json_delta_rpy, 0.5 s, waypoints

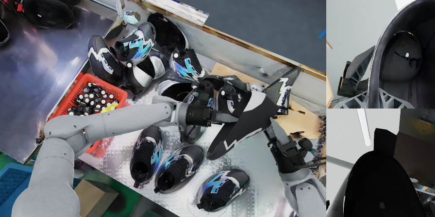R 464 -159 356, 53 78 32, 45 5 -89, 82. L 440 -94 299, 23 -94 26, -26 20 94, 7. Camera 152 15 992, 31 16 -94, 45 -89 0

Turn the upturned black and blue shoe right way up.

{"right": {"position": {"x": 2.1, "y": 3.9, "z": 1.8}, "rotation": {"roll": 0.1, "pitch": 0.3, "yaw": -0.1}, "grip": 0.39}, "left": {"position": {"x": 0.2, "y": -0.4, "z": 0.3}, "grip": 0.00}}
